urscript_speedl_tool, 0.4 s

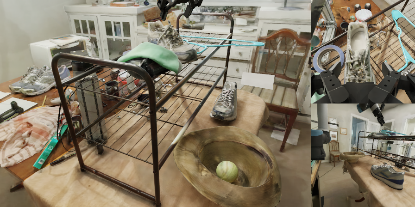R 60 99 726, -24 82 52, 90 0 43, 78. Camera 553, -1 50 86, 100 3 0

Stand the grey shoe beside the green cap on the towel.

speedl(in_tool([0.000, 0.000, 0.004, -0.01, 0.01, 0.00]), a=5)
rq_move(22)
